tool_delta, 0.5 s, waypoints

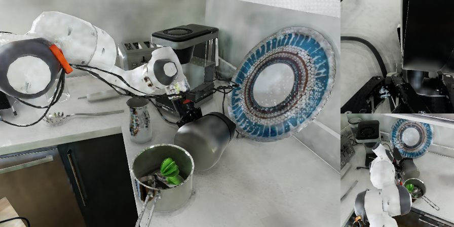R 93 531 685, 38 86 -33, -57 -6 -82, 44. Camera 550, -1 53 85, 100 2 0

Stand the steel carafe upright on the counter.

R502499500500500500456
